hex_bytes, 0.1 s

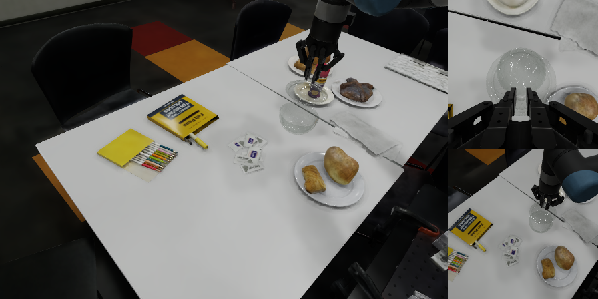R 277 411 726, 0 100 -2, 83 -1 -55, 14. Camera 608, 5 71 71, 100 -7 0

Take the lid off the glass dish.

803808805800800800EEC
